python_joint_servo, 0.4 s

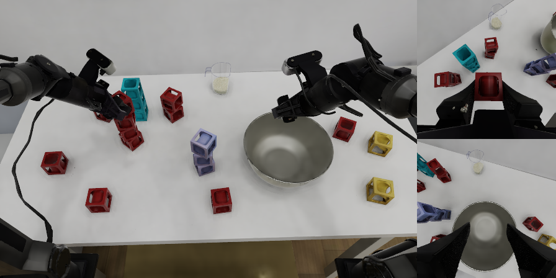R joints 21 82 -53 1 37 1, 331 -182 190, 49 18 -85, 34 -94 0, 68. L joints 3 93 -56 -42 39 71, 372 229 159, 43 -38 -82, -65 -76 2, 45. Camera -123 0 695, 59 2 -81, 1 -100 -2
right.servo_j([0.366, 1.426, -0.929, 0.009, 0.640, 0.019])
right.gripper.move(0.068)
left.servo_j([0.056, 1.615, -0.969, -0.734, 0.673, 1.231])
left.gripper.move(0.045)

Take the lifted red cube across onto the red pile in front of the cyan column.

right.servo_j([0.343, 1.422, -0.919, 0.043, 0.629, -0.014])
left.servo_j([0.055, 1.615, -0.965, -0.736, 0.665, 1.236])
left.gripper.move(0.068)
